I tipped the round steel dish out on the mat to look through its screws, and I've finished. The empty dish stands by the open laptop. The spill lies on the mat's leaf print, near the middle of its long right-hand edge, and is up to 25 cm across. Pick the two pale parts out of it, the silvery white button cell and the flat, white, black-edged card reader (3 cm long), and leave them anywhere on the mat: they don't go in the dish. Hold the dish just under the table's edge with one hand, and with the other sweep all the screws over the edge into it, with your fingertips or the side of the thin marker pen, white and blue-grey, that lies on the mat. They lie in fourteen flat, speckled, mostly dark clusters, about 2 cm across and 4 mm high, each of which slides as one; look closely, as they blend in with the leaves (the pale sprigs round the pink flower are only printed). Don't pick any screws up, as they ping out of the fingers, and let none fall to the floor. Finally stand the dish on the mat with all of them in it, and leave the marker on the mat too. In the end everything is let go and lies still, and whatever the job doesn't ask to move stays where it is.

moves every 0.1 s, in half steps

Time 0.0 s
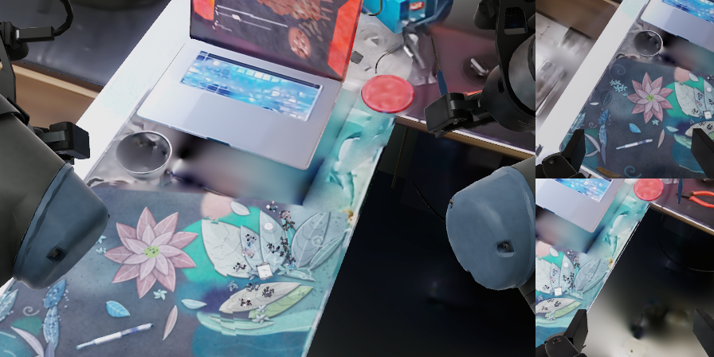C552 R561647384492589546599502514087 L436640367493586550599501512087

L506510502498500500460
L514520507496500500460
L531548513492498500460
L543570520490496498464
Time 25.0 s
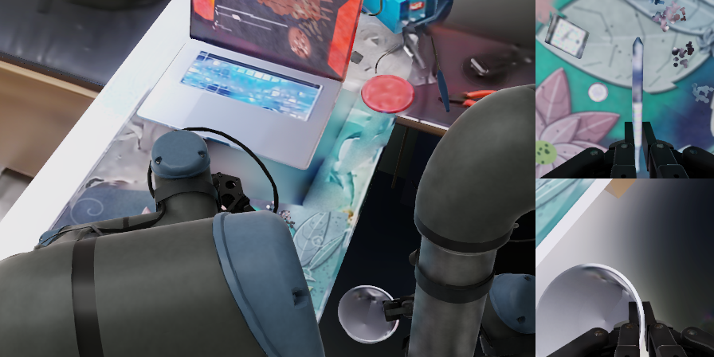C552 R550759382460582540590527534006 L470744390498600501567502426010

R433508479
R431502479
R443500483
R455498486
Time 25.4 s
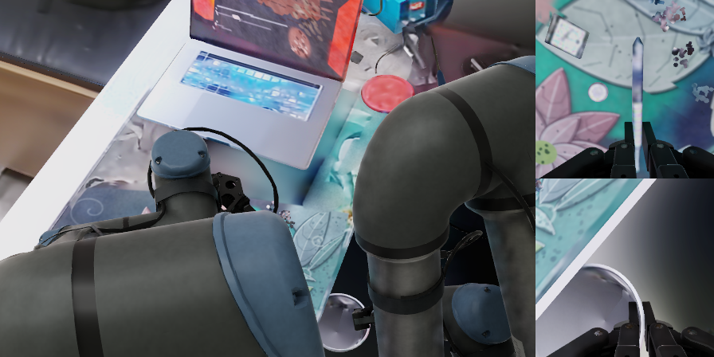C552 R538759379460582540590527534006 L470744390498600501567502426010

R478500493
R490500496
hold
hold
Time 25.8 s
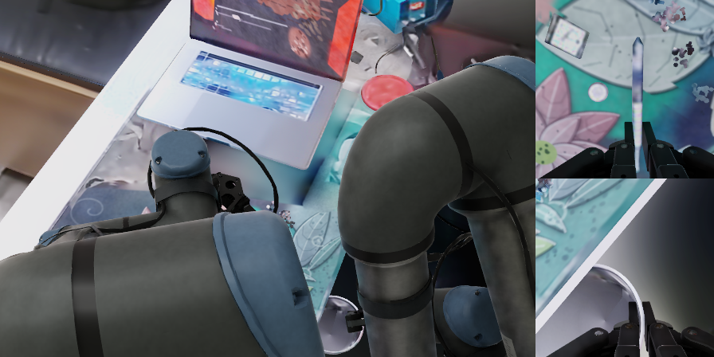C552 R536760378460583540590527534006 L470744390498600501567502426010

hold
hold
L504502496
L508504492
L523504479
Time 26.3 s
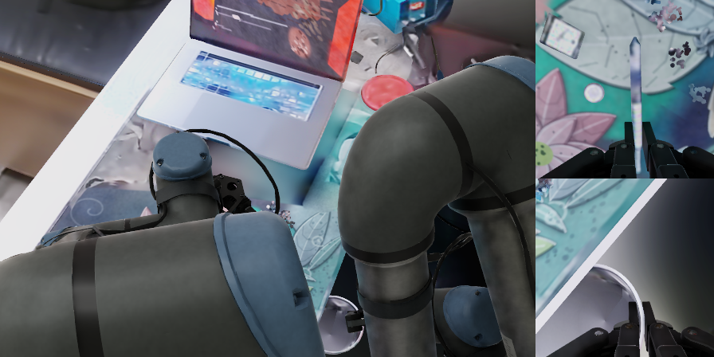C552 R536760378460583540590527534006 L471745389498600501567502426010

L533502467
L544500458
L548500454
L548500454502490500500
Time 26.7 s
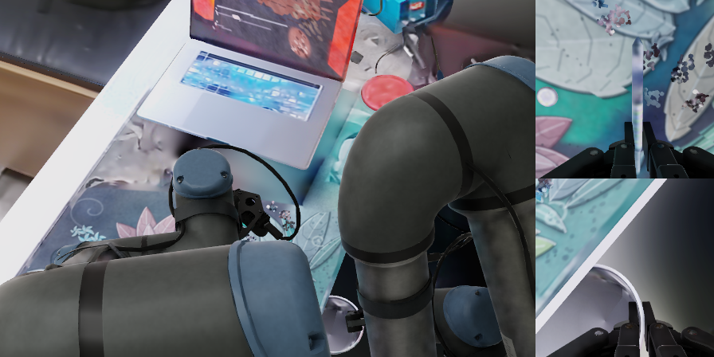C552 R536760378460582540590527534006 L478745381498600501568502427010

L546500456502480500500
L546500460502466500500
L548498462502458500500
L551498468502452500500
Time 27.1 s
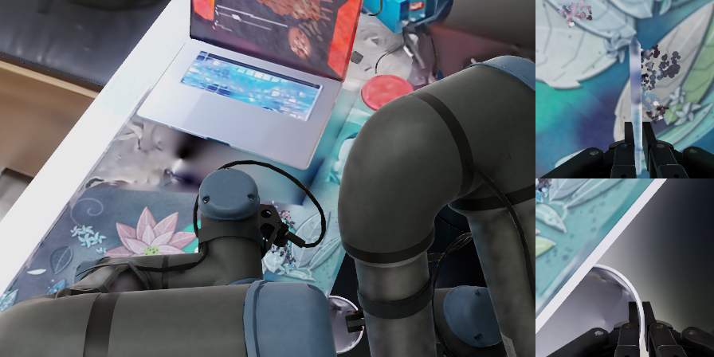C552 R536760378460583540590527534006 L487745374498600501582503443010

L553500474502452498500
L557502481500468498500
L559500483500480500500
L553500486500494500500
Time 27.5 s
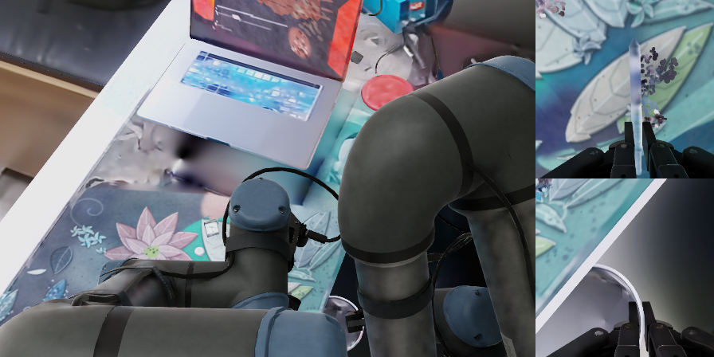C552 R536760378460583540590527534006 L497745370498600501592503460010

L541500486
L520502491
L510500496
hold
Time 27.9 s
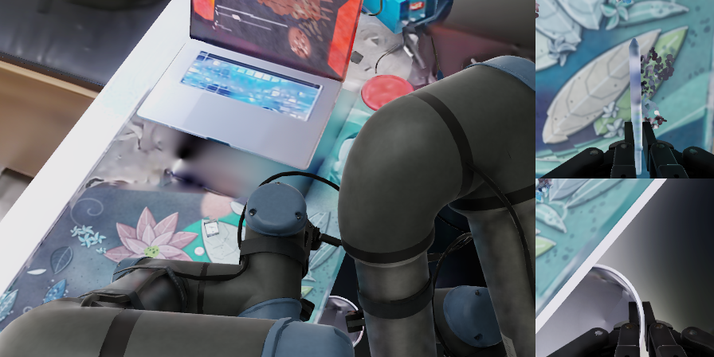C552 R536760378460583540590527534006 L501745369498600501592502460010

hold
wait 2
R498498492 L508500496500488500500
R497498486 L518500495500478500500
R499500488 L528502491500476500500
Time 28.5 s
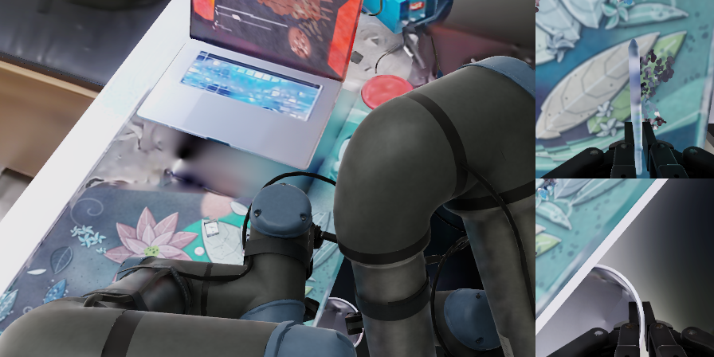C552 R536759377460582540590527534006 L503745369498600501595502468010

R500504494 L534502492500482500500
L536502492500490500500
L536500494
L536502492
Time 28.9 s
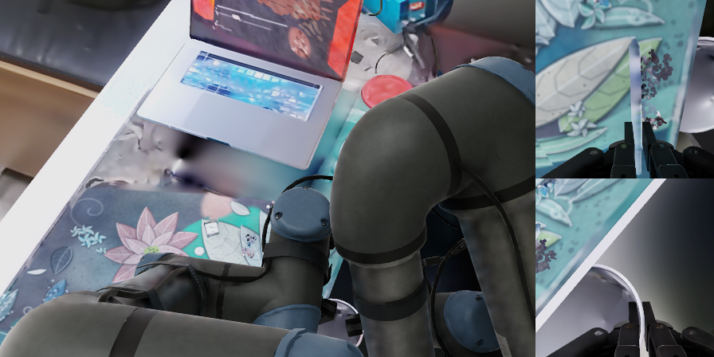C552 R536759377460582540590527534006 L510746367498600501597502474010

L536502492
L530502491500512502500
L524500493500522502500
L518500493498528500500
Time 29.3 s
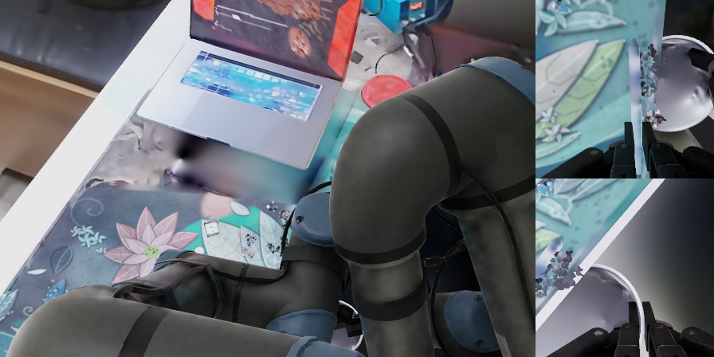C552 R536759376460582540590527534006 L516746366498600502594503466010

L518500495498526500500
L510500494498516500500
L504500496500506500500
L490500502
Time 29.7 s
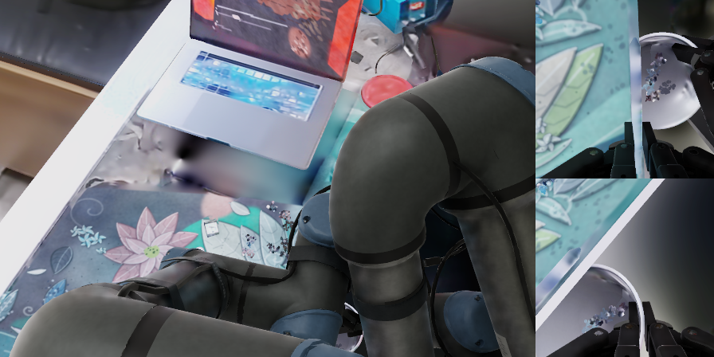C552 R536759376460582540590527534006 L517746365498600501591502458010

L482500507
L475500511
L475500511
L486500507500500500490
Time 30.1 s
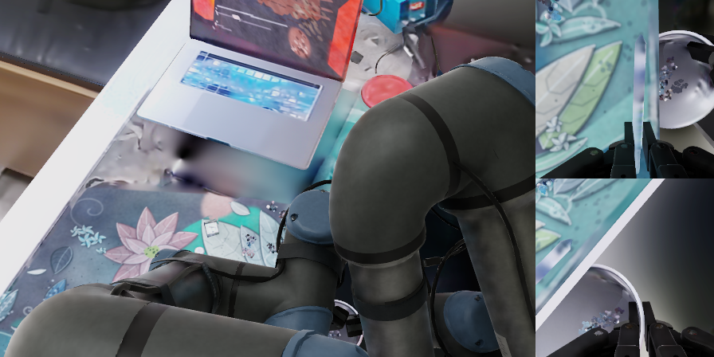C552 R536759376460582540590527534006 L513746367498600501591502458010

L494498504500500500490
L500498500500500500490
L498500498500500500492
L500500498500500500492
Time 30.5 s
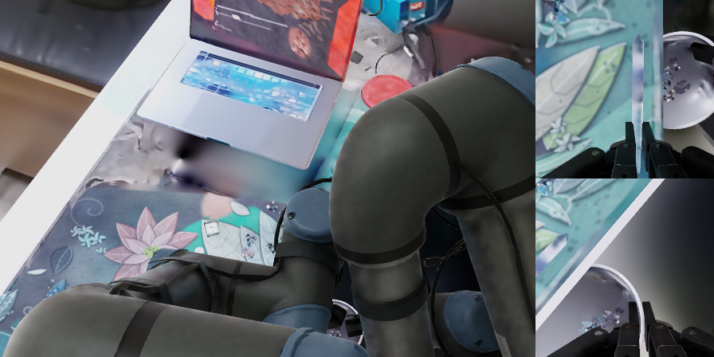C552 R536759376460582540590527534006 L513746367498600501591502458008

L500500500500500500492
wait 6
L498488500
L498478500
L490458510
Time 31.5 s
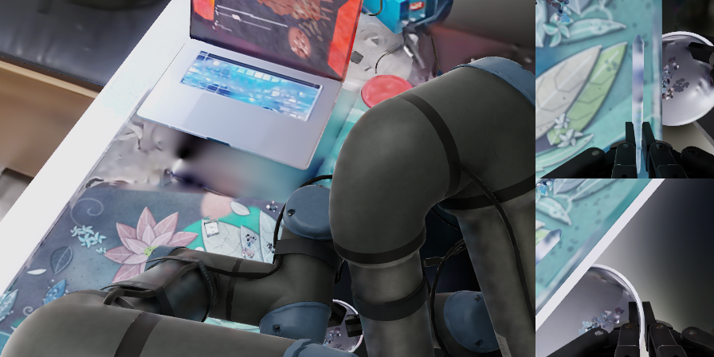C552 R536759376460582540590527534006 L513744367498600501591502458008

L483448519
L468446545
L459456562
L444460586
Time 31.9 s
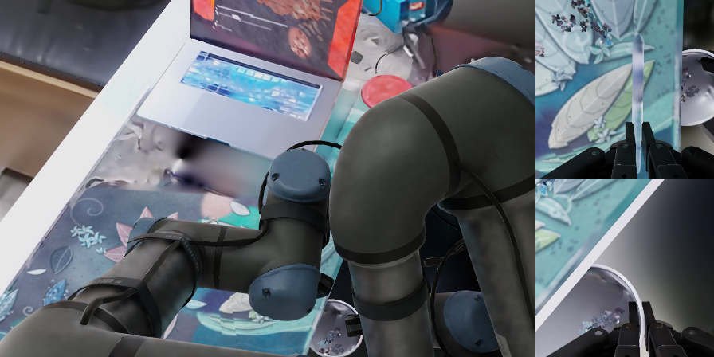C552 R536759376460582540590527534006 L507734376498600501591502458008

L438460595
L440462589
L448468578
L464478550
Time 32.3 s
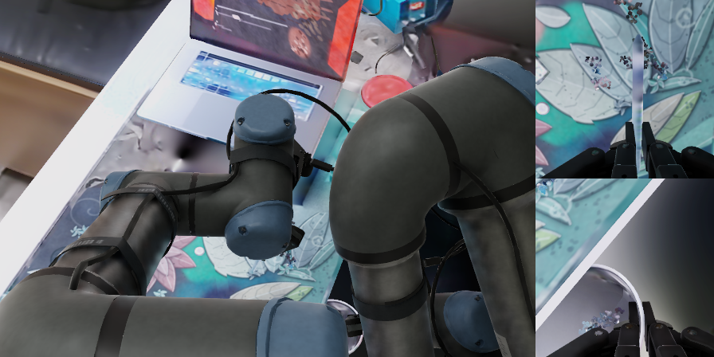C552 R536759376460582540590527534006 L497727392498600501591502458008

L474486535
L489496514
L496500506
hold
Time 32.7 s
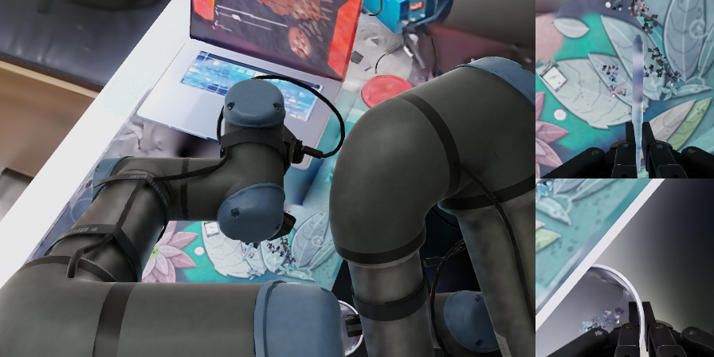C552 R536759376460582540590527534006 L495726395498600501591502458008

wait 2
R504500510 L492508502
R507500520 L484516505
R512498539 L459536514500502500492
R516496547 L443550521
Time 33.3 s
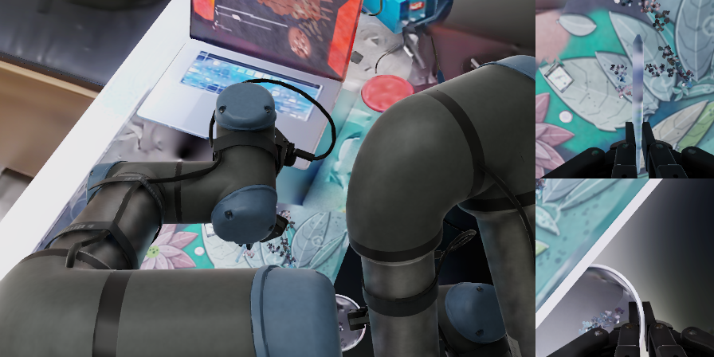C552 R538760380460583539590527534006 L490730396498600501591502458008

R520496555 L439560521502504500492
R520496555 L449560520
R522498555 L469554511
R522496553 L486550507
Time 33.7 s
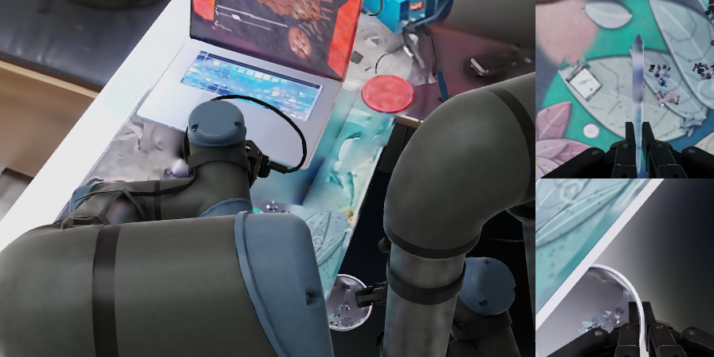C552 R541760390460583539590527534006 L482741399498600501590502456008

R518496545 L498534502
R512496535 L498522502
R505498518 L498508500500500500514
R502496508
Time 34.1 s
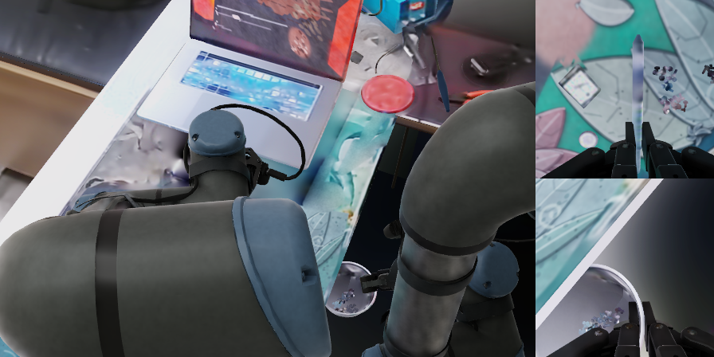C552 R544760395460583539590527534006 L482744399498600501590502456013

R500496502
R500496502 L500500502500500500492
L500500502500500500488
L500500502500500500489
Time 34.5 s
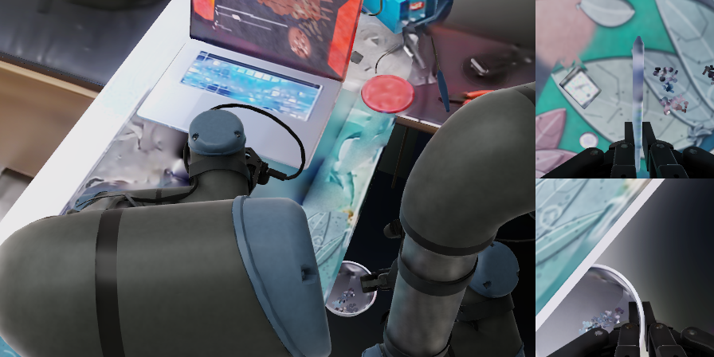C552 R544759395460583540590527534006 L482744399498600501590502456010

hold
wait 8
L504502496
L510502494
L531504487
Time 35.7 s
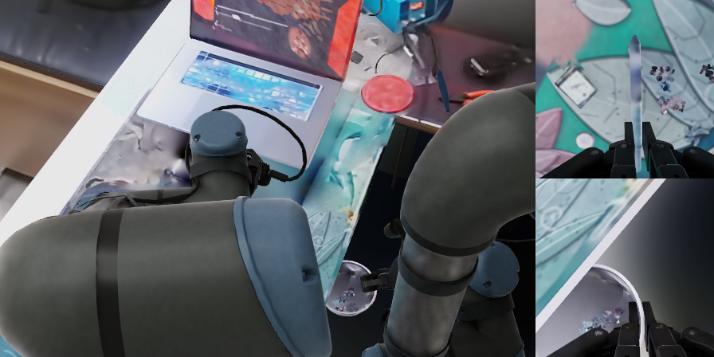C552 R544759395460583540590527534006 L483745399498600501590502456010

L547502484
L561500477
L563498475
L565498475
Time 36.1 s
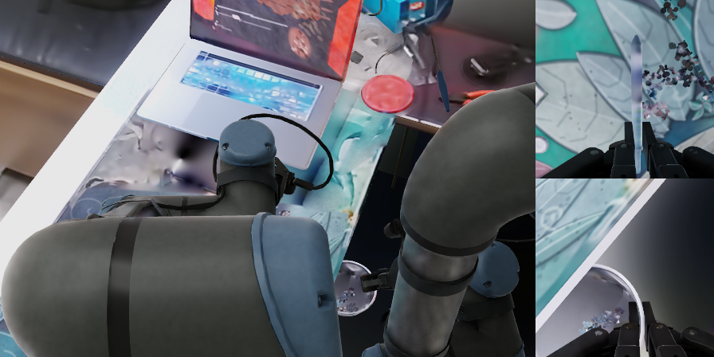C552 R544759395460583540590527534006 L493745394498600501590502456010

L565500477
L565500477
L565500475
L553500478
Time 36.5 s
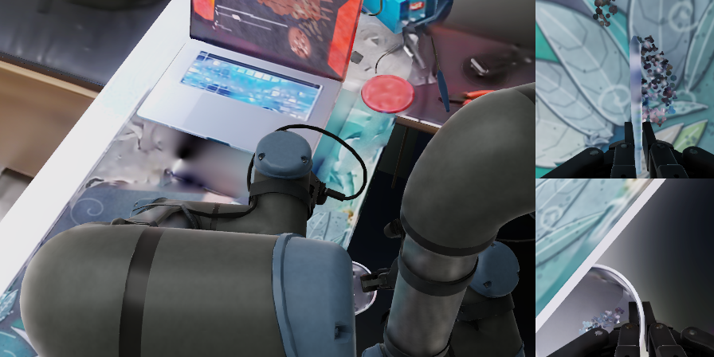C552 R544759395460583540590527534006 L505746390498600501590502456010

L543498484
L522498493
L510498498
hold
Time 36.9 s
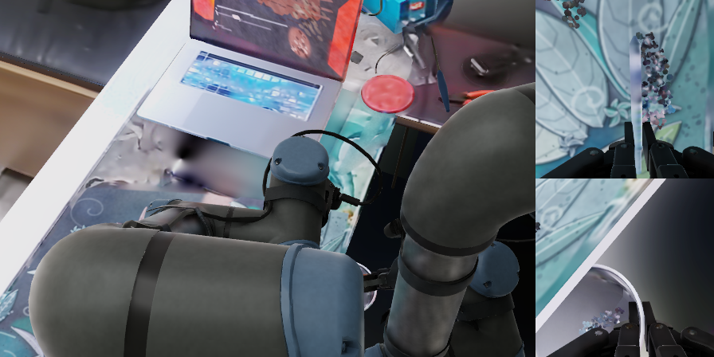C552 R544759395460583540590527534006 L509746388498600501590502456010

hold
hold
hold
hold
L508498496500502500500
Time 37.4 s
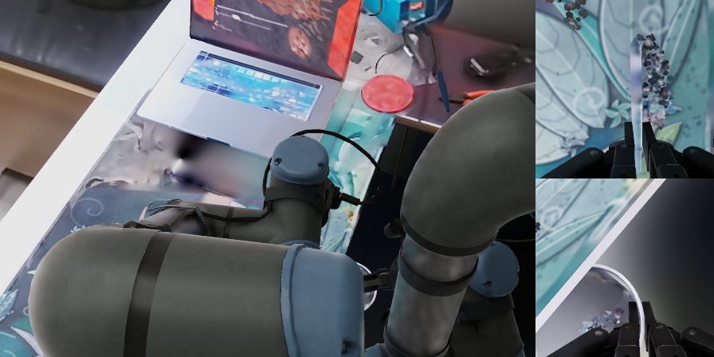C552 R544759395460583540590527534006 L509746388498600501590502456010

L516500493500504500500
L527500489500506500500
L529502487
L531502487
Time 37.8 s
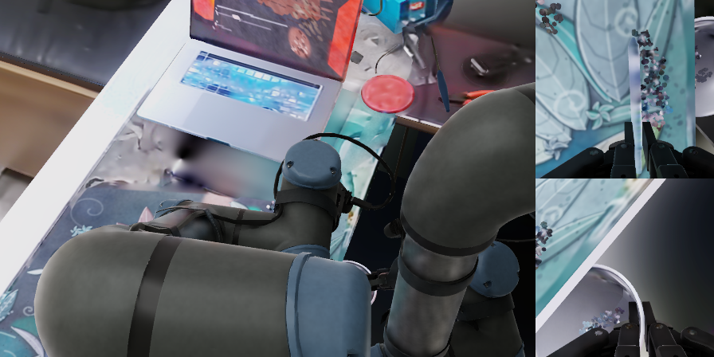C552 R544759395460583540590527534006 L514745386498600501589502454010

L529502487
L529502487
L529504487
L531504487
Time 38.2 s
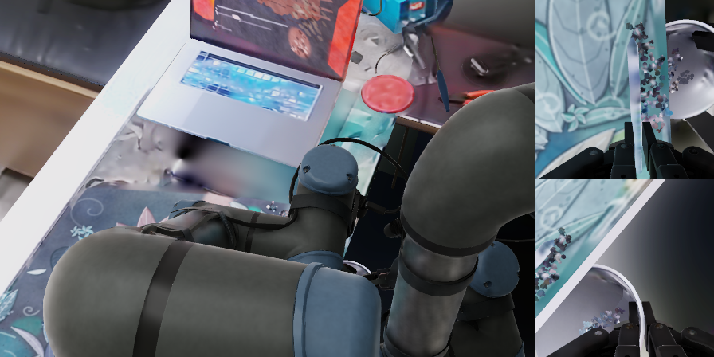C552 R544759395460583540590527534006 L519745384498600502589502454010

L531504487
L529502487
L525504489
L512504491
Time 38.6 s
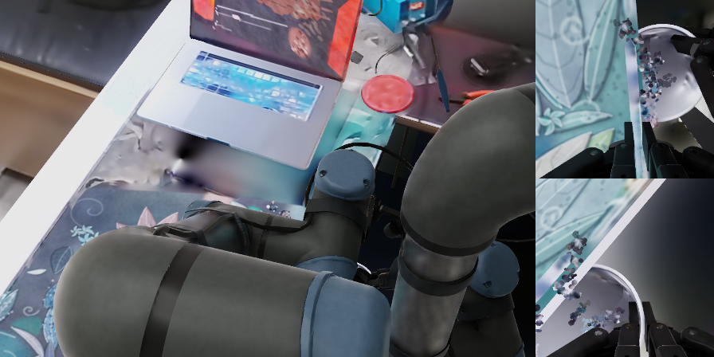C552 R544759395460583540590527534006 L524745383498600502589502454010

L504504494
L490504500
L482504503
L476504507
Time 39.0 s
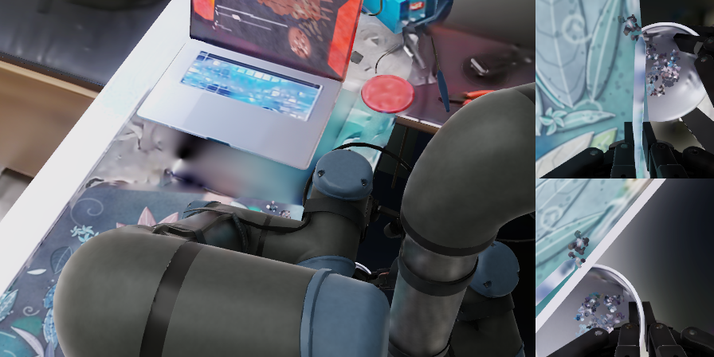C552 R544759395460583540590527534006 L522746383498600502589502454010

L476502509
L484500505500502500490
L492500502500502500490
L500500498500502500490
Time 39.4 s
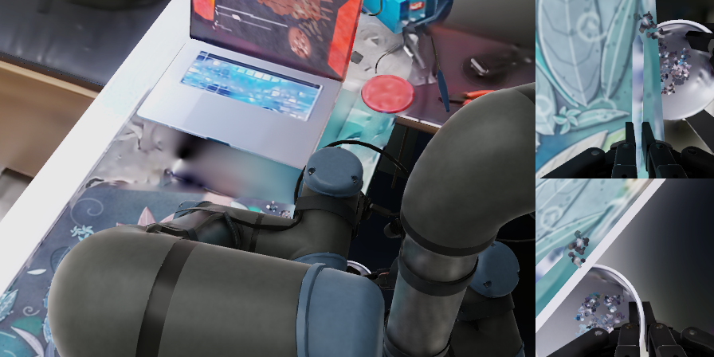C552 R544759395460583540590527534006 L520746384498600502588502453008

L500502500500500500492
L500502500500500500492
L500502500500500500492
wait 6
L498488500
L498478500
L490458510
L485446519
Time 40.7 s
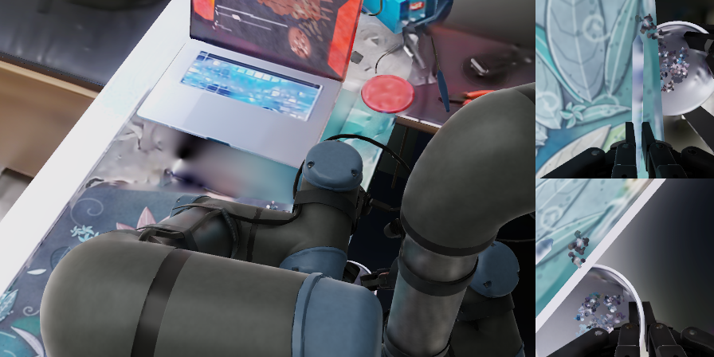C552 R544759395460583540590527534006 L519742385498600501588502453008

L468444545
L459452562
L444456588
L438456597
